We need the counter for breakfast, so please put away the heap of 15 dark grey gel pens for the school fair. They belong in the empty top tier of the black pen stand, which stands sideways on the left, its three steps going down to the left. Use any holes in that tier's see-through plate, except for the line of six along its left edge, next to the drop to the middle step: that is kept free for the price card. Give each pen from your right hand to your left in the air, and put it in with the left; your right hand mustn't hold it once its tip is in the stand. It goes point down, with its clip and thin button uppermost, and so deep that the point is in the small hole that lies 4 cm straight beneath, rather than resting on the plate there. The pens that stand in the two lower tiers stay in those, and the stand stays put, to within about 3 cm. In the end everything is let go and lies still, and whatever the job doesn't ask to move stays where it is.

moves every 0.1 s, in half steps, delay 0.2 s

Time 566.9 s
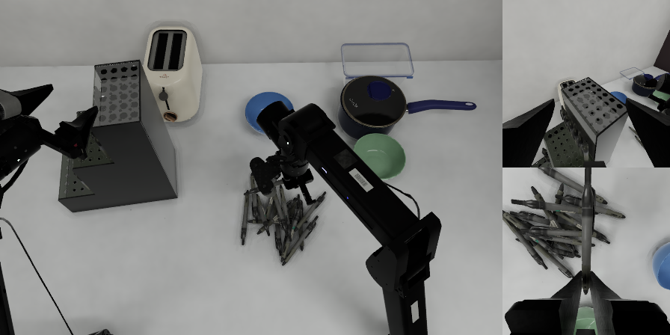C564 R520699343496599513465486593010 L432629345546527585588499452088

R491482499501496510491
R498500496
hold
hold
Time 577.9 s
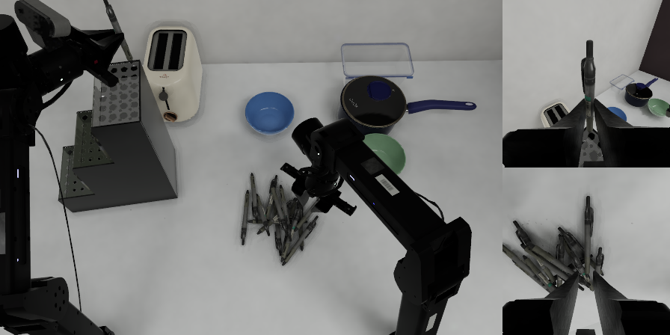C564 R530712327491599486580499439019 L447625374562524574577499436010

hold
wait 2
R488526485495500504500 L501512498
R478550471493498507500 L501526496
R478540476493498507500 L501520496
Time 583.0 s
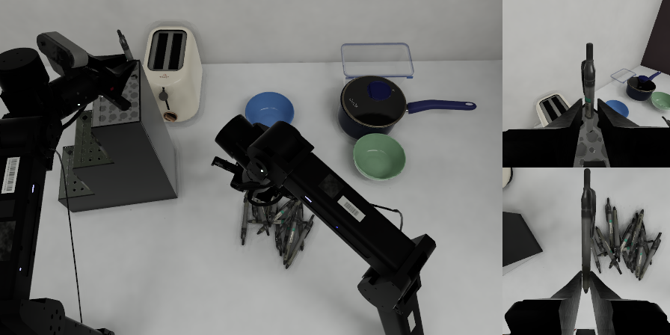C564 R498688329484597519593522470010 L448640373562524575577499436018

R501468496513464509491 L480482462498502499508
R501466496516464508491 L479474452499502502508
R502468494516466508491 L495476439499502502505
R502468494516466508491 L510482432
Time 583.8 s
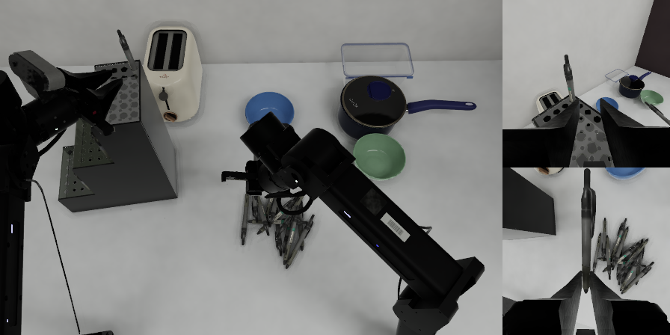C564 R501677327469591527595529511010 L446632356562524575577500436025

R504468491520466506491 L531502439486496486500
R504468491522466507491 L535504441482496481500
R504468491522466507491 L538506444478496478500
R504466491523466508491 L541510446478496478500
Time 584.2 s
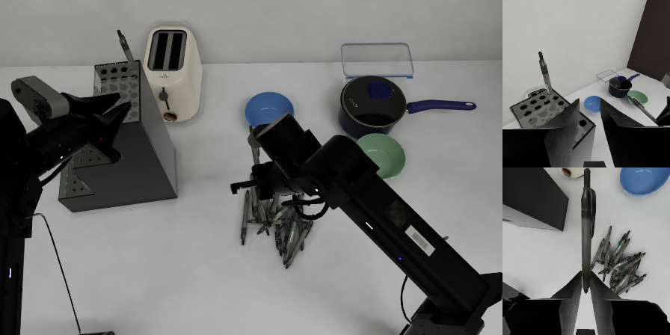C564 R503672325462587531590528533010 L452631343563523574577492436025

R503466492524468507491 L543512450478494478500
R501464491524468507491 L546512454478494478500
R498464492526468505491 L548514457480494479500
R498462492526468505491 L548516460480492479500
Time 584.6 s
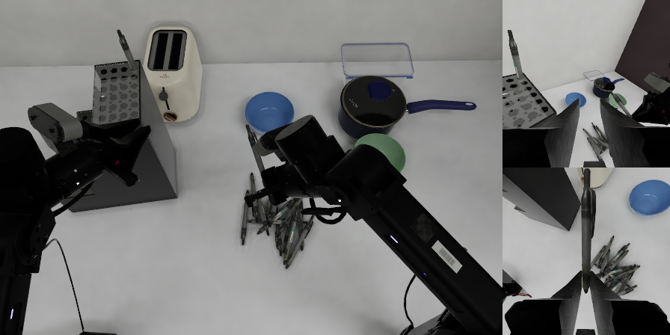C564 R506666323454581535581523554010 L463633331567524571574472439025

R495462497527468506491 L549516466481492478500
R492462497527468506491 L551516471483492479500
R483464503528470505491 L555520479483492479500
R477466506528470505491 L556522485483492479500
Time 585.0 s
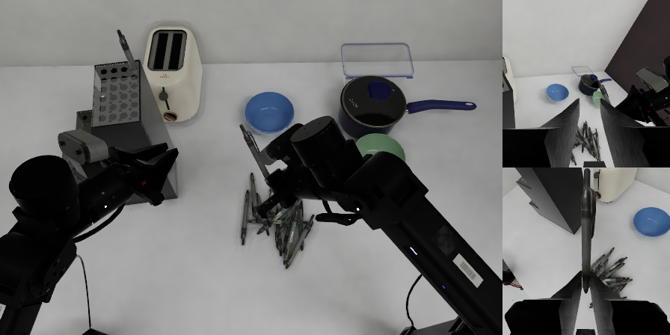C564 R507661323447576538570514570010 L474637323569524569571455445025

R479476505518478505491 L549522495483492479500
R486482500510488507491 L540518501486492481500
R489486498504494505491 L534516503488494485500
R491488499504496505491 L518508502494496491500
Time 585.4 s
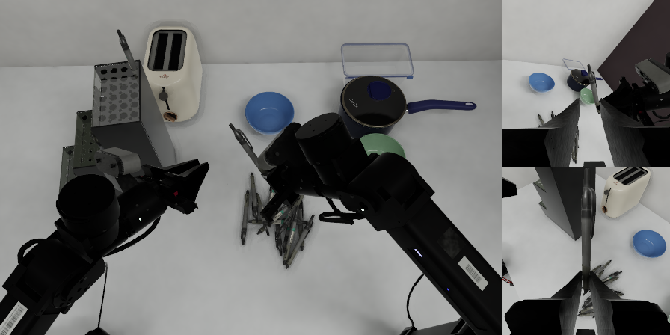C564 R505658324443572540561505579010 L485642321570524568566441453025

R492490497502496504491 L513506506497496493500
R493490496502496504491 L513506506497496493500
R495492497501496506491 L516508506494496494500
R494492498 L513506506496498495500
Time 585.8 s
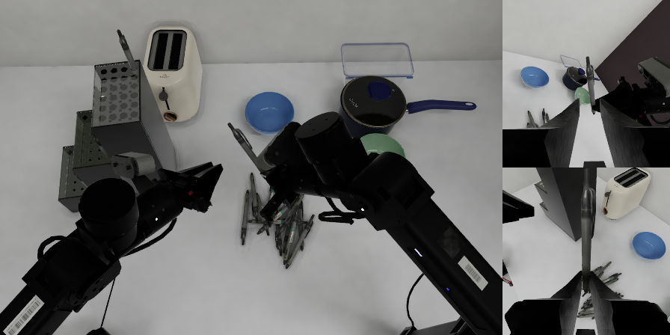C564 R504657324442571540561505579010 L489644322570523567563436456025

R497498501 L511506505496498495500
L511506505497498493500
L511506505496498495500
L508504506
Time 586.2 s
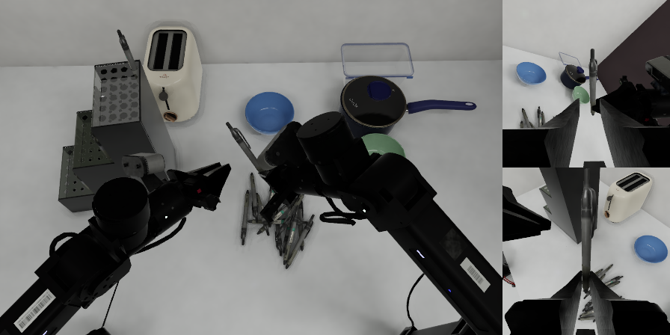C564 R504656324440569539559506580010 L492645322571523567561433459025

L503500502
L499496502
L499496502
L499496502
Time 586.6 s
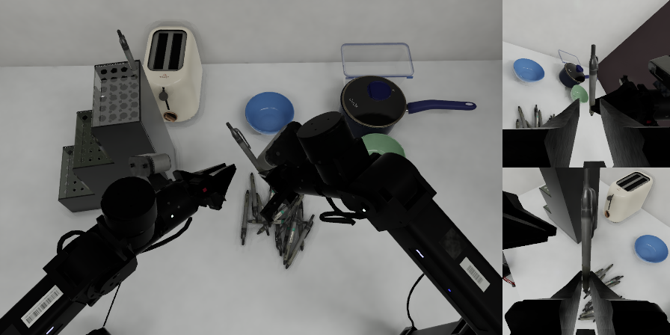C564 R504656324440570539559506580010 L493647323571524567561431460025

L497496501
hold
hold
hold
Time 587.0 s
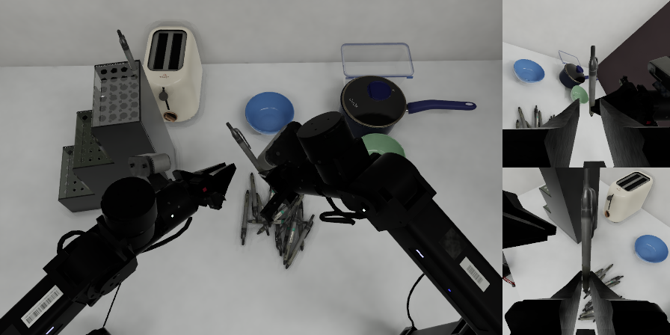C564 R504656324440570539559506580010 L493646323570523567561431460025

hold
L523506516
L545510530501502503500
L544512532
L530506527
L518500517
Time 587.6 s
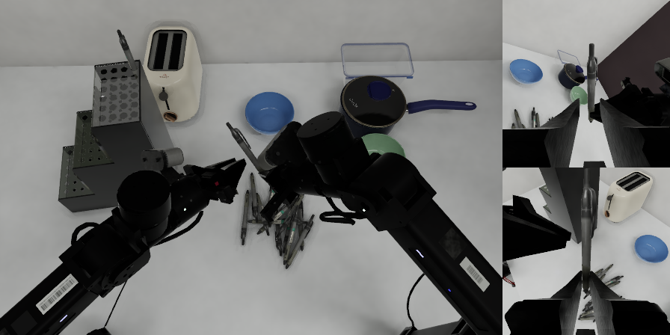C564 R504656324440570539559506580010 L498648326570525567561431461025

L511496509
L504498505503500499475
L502496504501500498475
L502498501500500500488
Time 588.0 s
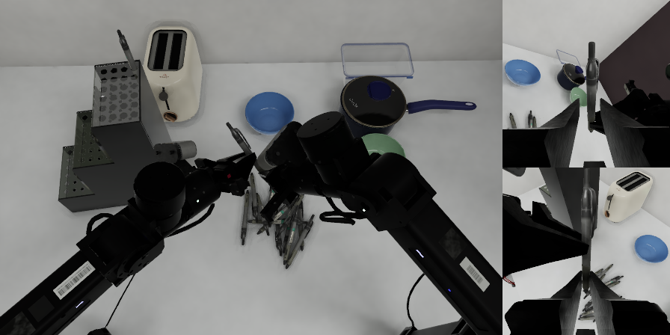C564 R504656324440570539559506580010 L502649329571524567561432460013

L499500502500498500491
L499500502500498500491
L499500502500500500491
R500500500501500498514
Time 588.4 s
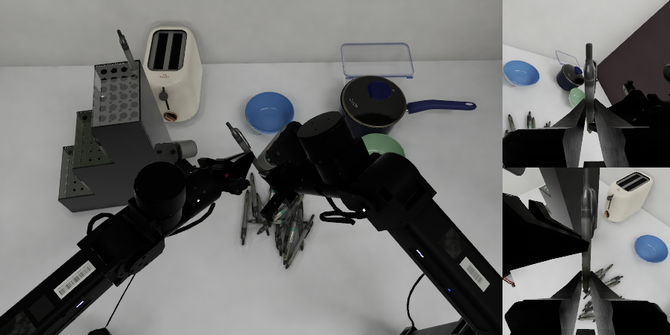C564 R504656324440570539559506580010 L502649329571524567561432460010

R500500500501500498513
R500500500500500500509
hold
hold
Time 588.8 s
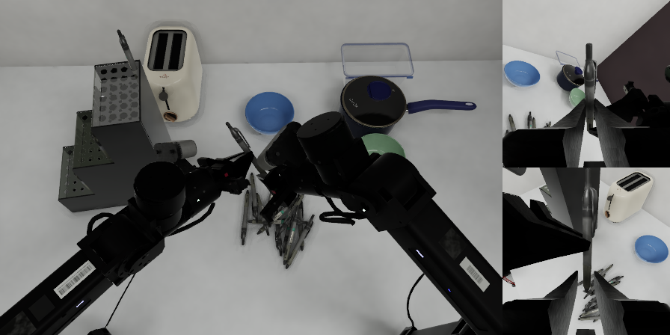C564 R504656324440570539559506580021 L502649329570524567561432460010

hold
R512488493 L489492509
R523474487 L478484519
R529486488503492492500 L470464523506502509491
R531506494506482484500 L470450523512502515491
R526522498503480481500 L476450518513504516491
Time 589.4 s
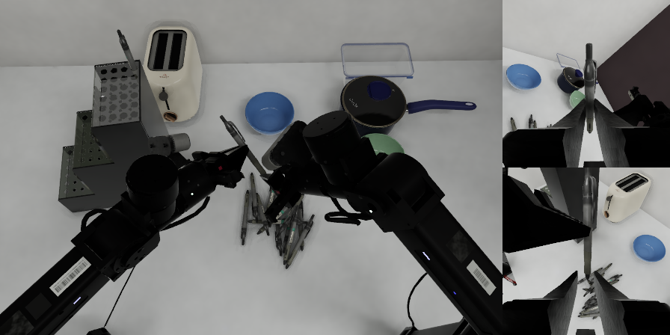C564 R507653322440569540559504581021 L497645333569523568562432460010

R521526502503478481500 L472458524514504519491
R517528504505476482500 L466460533514506519491
R514530504505474482500 L466464537513506521491
R514534507505472482500 L466466537514504519491
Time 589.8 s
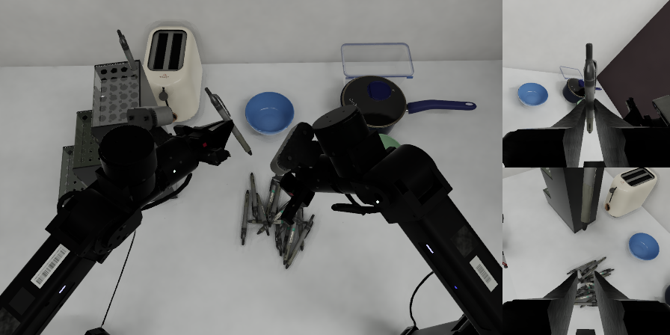C564 R511658324445576535548495588021 L492633339568522570567443453010

R514538507505472482500 L464466539514506519491
R511532505506476484500 L470474530510506517491
R513538506504472483500 L471478529510506517491
R515546510503466478500 L467478531510504517491
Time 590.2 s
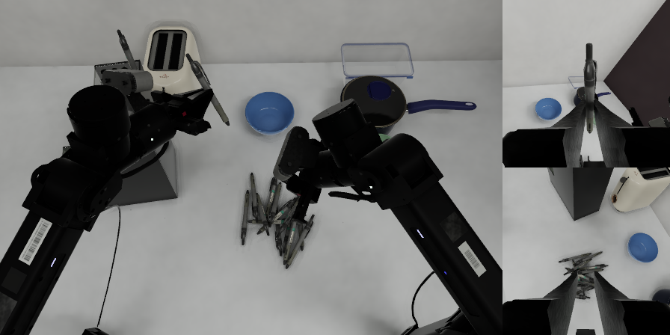C564 R514664326449581530533486593021 L484626348566523571572454448010

R518552512501462477500 L461476534510504517491
R517552511503460478500 L454480532510504517491
R515546510503460481500 L452486528510506517491
R515548510503458481500 L449490526512506518491
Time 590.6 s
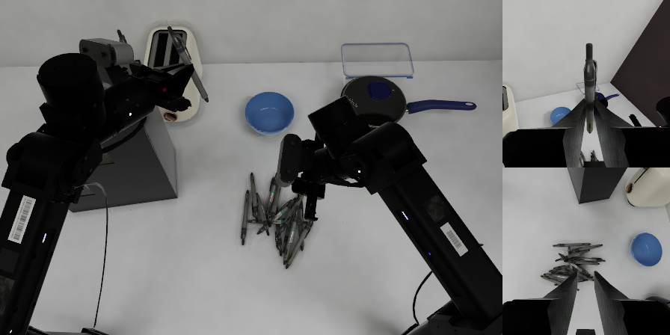C564 R517673329456587522510481598021 L476620354565523572575465444010

R515550510501458481500 L447496522512506518491
R515550510501458481500 L444500518510506517491
R516550508498458482500 L443508510510506517491
R518550509498458482500 L441512506512506515491
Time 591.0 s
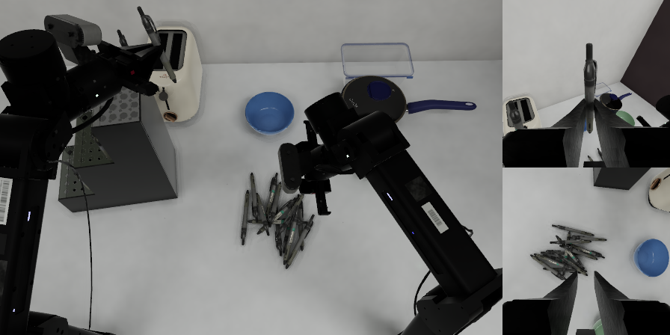C564 R520683333462592513483479596021 L464617360563524574577478441010

R518550509497458483500 L441516506512506515491
R516550508497458483500 L442518504513506516491
R516552506496458485500 L443518510513506516491
R516552506496456485500 L443518513513506516491
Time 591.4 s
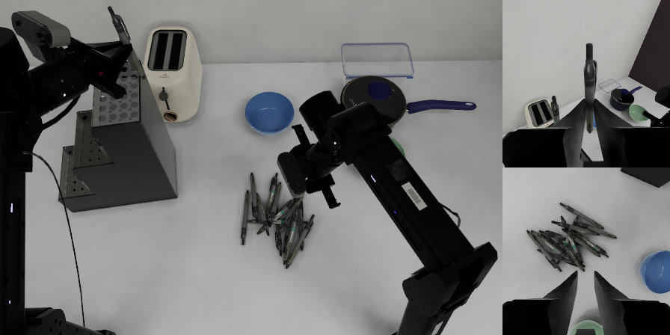C564 R523692336470595504457483589021 L451619362562524575578490438009

R516552506493456486500 L458522530508504510491
R515550503492458487500 L474524543502504504491
R511532495494472491500 L490518529
R509528494493476493500 L505514525
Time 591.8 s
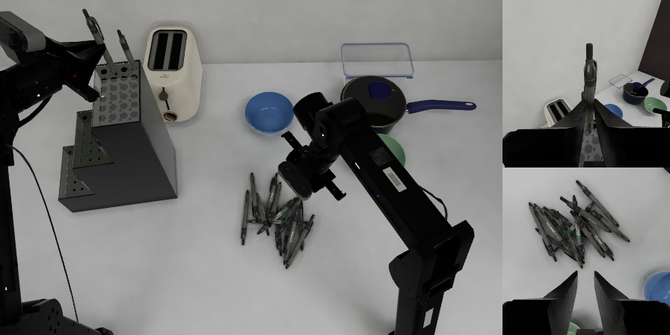C564 R525701338478597497437488577021 L442622366561524576578499438009

R508532496493474493500 L515508524
R508536496490474493500 L516514530
R507522493492482494500 L507512522
R506516492493486496500 L503506509
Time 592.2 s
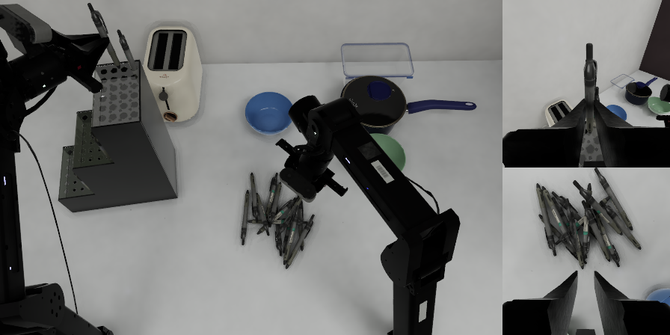C564 R526708339484598491423493564021 L443625372562524575577500436009

R504516491493486496500
R504520491491486496500 L503504502
R504518491491488496500 L504504501
R505516489491488496500 L503504499
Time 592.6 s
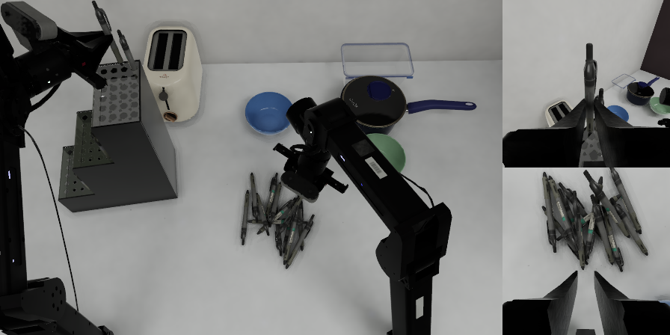C564 R526711340486598489418495557021 L443625373562524575577500437009

R505516489493488496500 L502504501
R505514489493490496500
R503510488492494497500
R502508487492496497500
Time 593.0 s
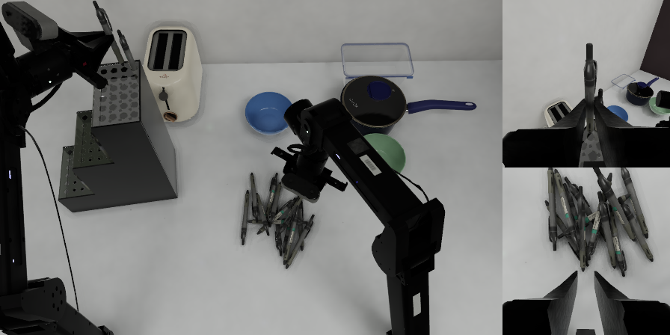C564 R527713340489598487414497551021 L443625373562524575577499436009

R501502488494498498500
R502502489494500498500
R503502488494500498500
R503502488494500498500
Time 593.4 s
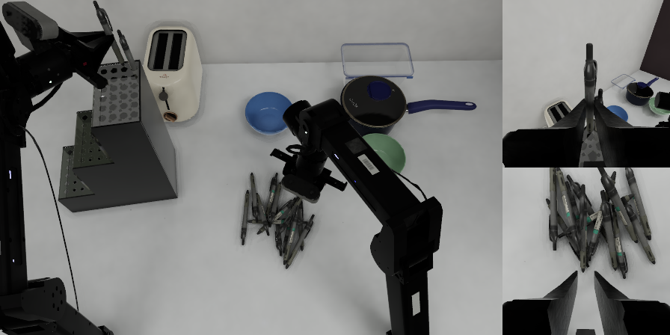C564 R527714340489598486413498550021 L443625373562524575577499436009

R502502489
R500502493
R499502494
hold
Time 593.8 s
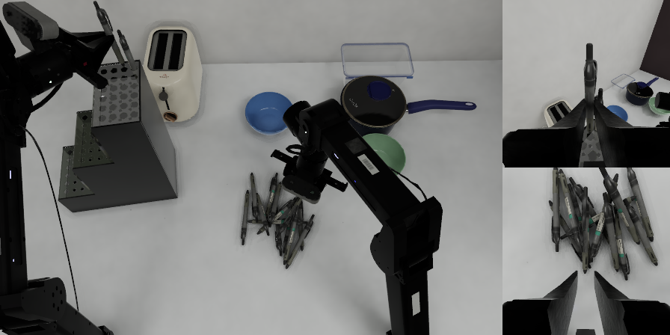C564 R527714339490598484413499550021 L443626373562524575577499436009

hold
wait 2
R499524497504500498500 L498512496
R499548494508500496500 L496524495
R496552499509500497500 L495520497
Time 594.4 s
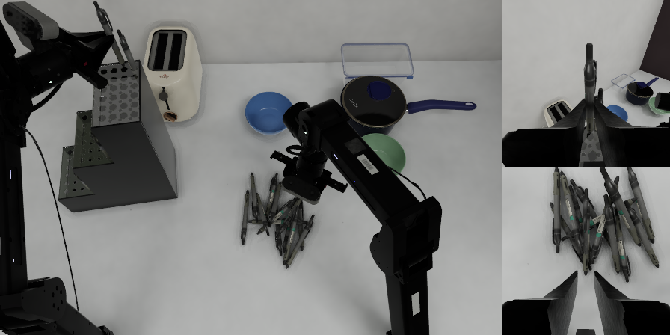C564 R527716338491598483413500550021 L443627373562525574577498436009

R496542507508502498500 L497510498
R496528509507502500500
R499520509 L501496498
R498514506 L499494502
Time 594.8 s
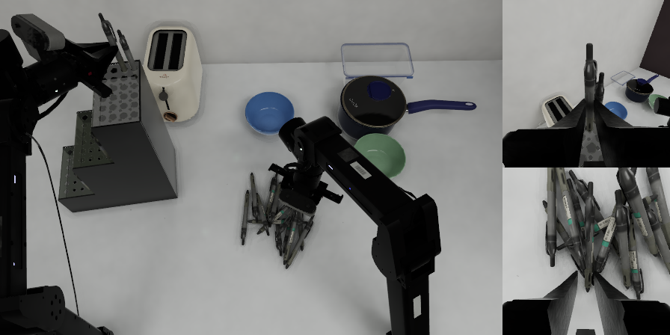C564 R527724336492598485413501549021 L443631373562526574577497437009

R500514507 L497494505
R501512506501500498479 L496494499
R501512506501500498479 L493494493
R502508504501500498489 L498494492
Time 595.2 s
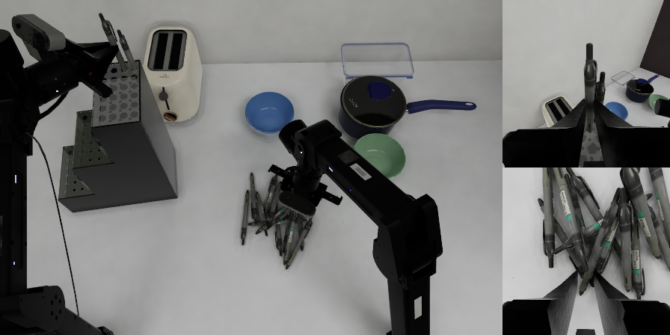C564 R526726336491599486413499550012 L443631373562525574577498436009

R501508506501500498491 L505494489
R501494506501500498491 L501494496
R502480504501500498491 L494496501
R501452503504502498491 L499496502
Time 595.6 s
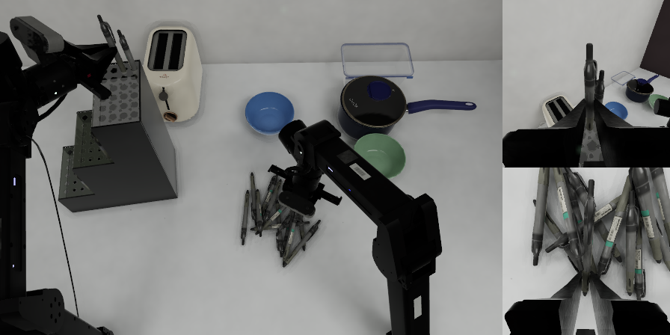C564 R526726336491599486413500550010 L443631372562525575577498437009

R502426501 L504498501
R501440498
R497440501507518500491 L501508498
R488432507513532502491 L501518498
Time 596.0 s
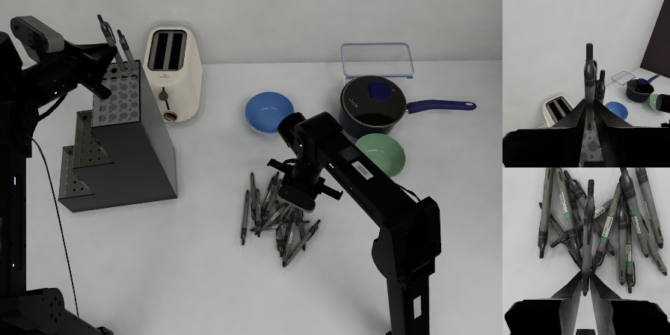C564 R526717337492599488413499550010 L443632373562525574577498437009

R473420515519540503491 L502524501
R465422520519542503491 L500524500
R478454512511528502491 L500512500
R481460511508526503491 L500504500
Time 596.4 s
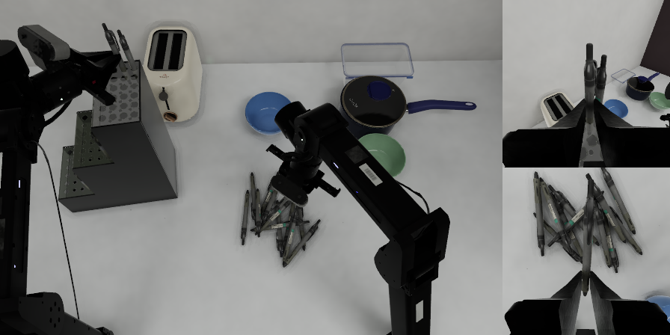C564 R522707340489599498423493564010 L443637373562526574577497437009

R480460515509526501491 L501502498
R474456517512526503491 L501504498
R484472509508518503491
R489476509505516503491
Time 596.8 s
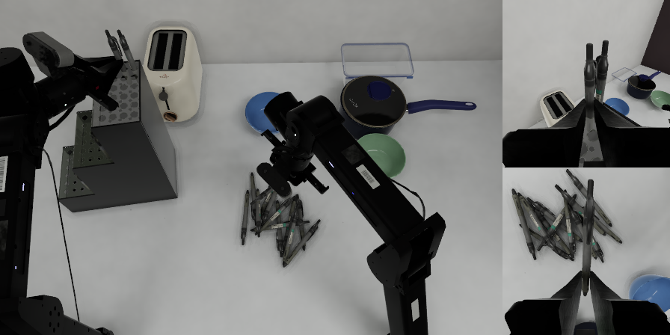C564 R517700342488599506434488575010 L443639373562525575577498437009

R489476509505514503491
R487474508508514503491
R488478507506512502491
R490480508505510503491
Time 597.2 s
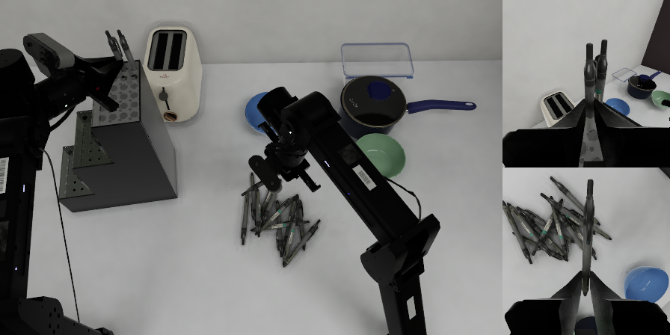C564 R514696344487599510442484580010 L443639373562525575577499437009

R493480507505510503491
R491480506505510503491
R491480506505510503491
R494486506503508502491
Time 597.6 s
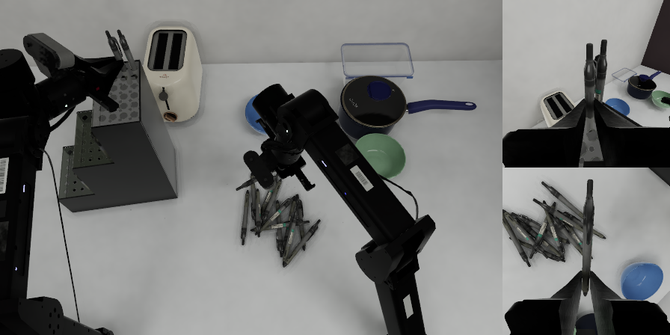C564 R512693345487598513447482583010 L443639373562525575577499437009

R498488503504504501491
R501490503
R501490503
R501490503
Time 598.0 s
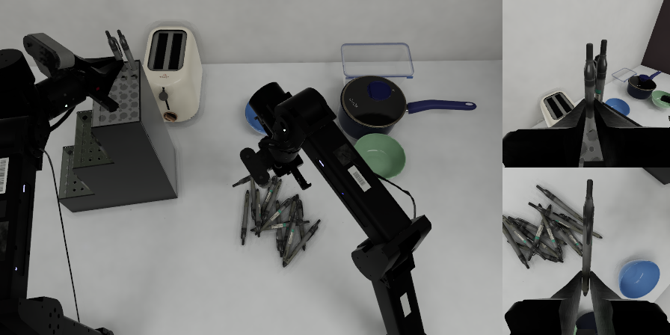C564 R511693346487598514449481584010 L443639372562525575577499437009

R501490503
R501492503
R500492500
R500496500
hold
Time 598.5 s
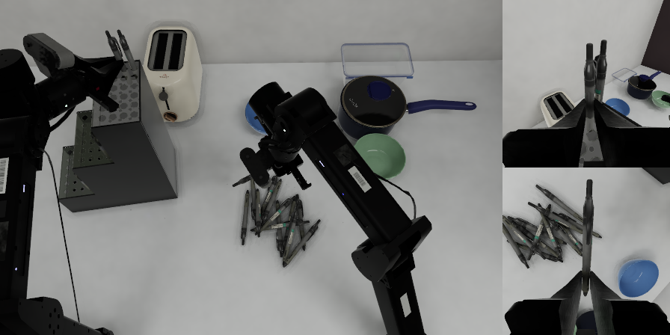C564 R511692346487598515449480584010 L443639372562525575577499437009

hold
hold
R498486499500510507491 L500500500500500500514
R499472497501520513491 L500500500500500500509
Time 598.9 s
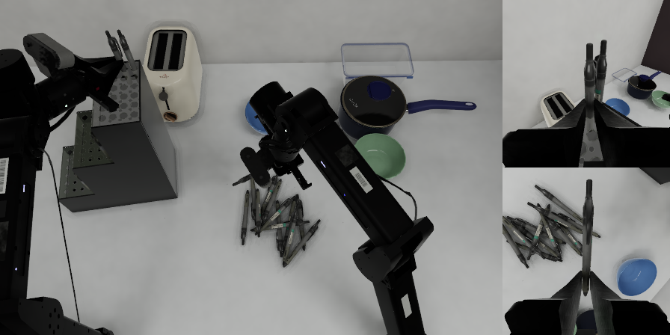C564 R511692346487598516449480584010 L443639372562525575577499437009

R497462493501526520491 L500500500500500500506
R496460492502528523491
R493466488500528522491 L491496489
R494468487498526521491 L483492479
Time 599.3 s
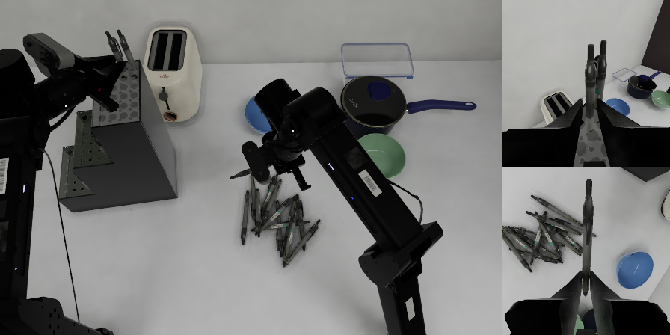C564 R512686345480596520464474590010 L443639372562525575577499437018

R494468484498526521491 L478480461500502500508
R492468483499526523491 L477474451499502502508
R491468482499526523491 L495478439497502501505
R489466481499526523491 L511484430
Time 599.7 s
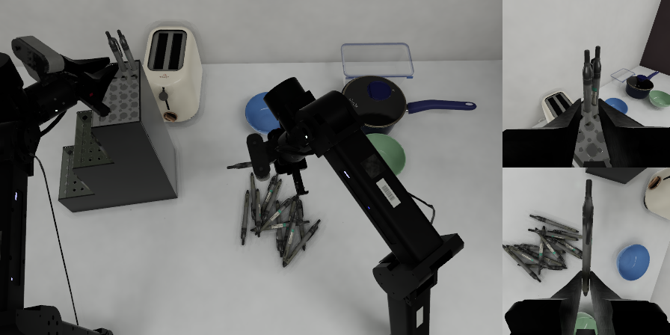C564 R512680342473593523482471594010 L440636366562524575577499436025

R490468479496526524491 L522490428
R490470479496524524491 L522496431
R491470477496524524491 L527500434493500496500
R490470476496524524491 L528500437488498489500
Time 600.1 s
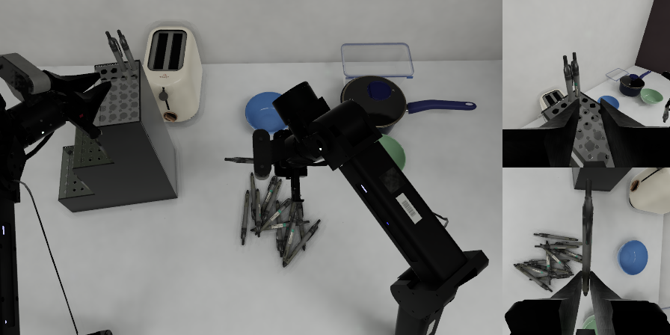C564 R511674338465590527502472596010 L443632353562524574577500436025

R490470476495524526491 L534502439485496483500
R490470476495524526491 L537506441480494479500
R488470478495524526491 L543506447480494479500
R488468478495524526491 L545510451478494478500
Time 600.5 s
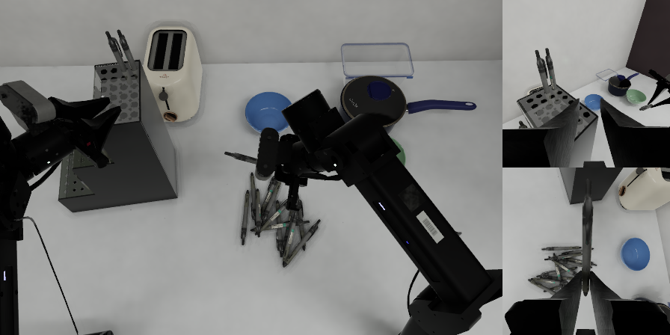C564 R510669332458585531520476595010 L450631340564523573576489436025

R490468479495522526491 L549514456478494478500
R488468478495522526491 L552512458478492478500
R486466481494522527491 L553512464480492479500
R485466483494522527491 L553512468481492478500
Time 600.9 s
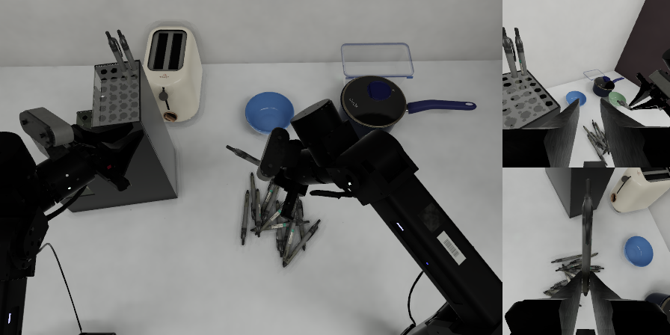C564 R509664328451580534537483591010 L461633330567524570574471439025

R484466484492522526491 L554516474481492478500
R481464485492520526491 L554516476481492478500
R476466496491520528491 L557518483482490481500
R472468503491520528491 L558520489482490481500
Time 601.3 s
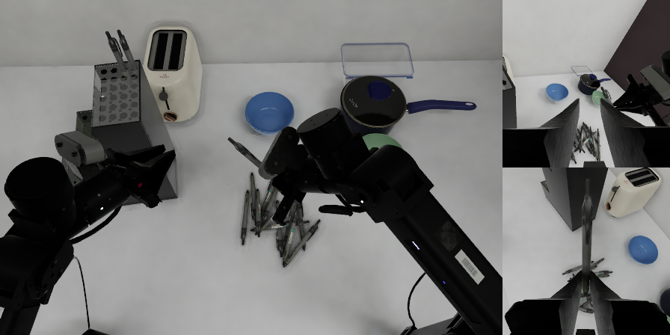C564 R507659324445574538551494586010 L473637323569524568570454445025

R479480505495512518491 L531512497490492486500
R491488503499506509491 L527512503490492486500
R495492504 L531514504490494486500
R496494502 L535516505489494488500
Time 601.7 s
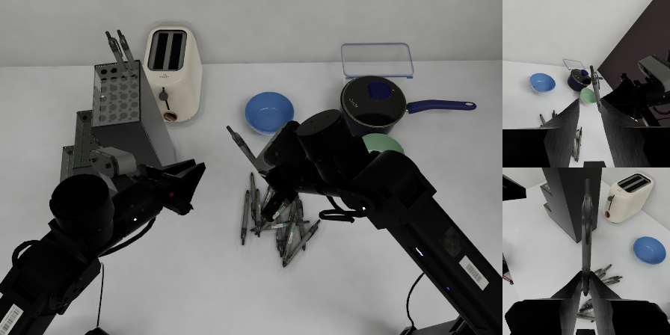C564 R504656324440570539558504581010 L483640321570523568566443451025

R498494503 L518508505494494491500
R499492504 L512504508496494492500
R499494504 L513506509497496493500
R501496503 L516510508496496495500
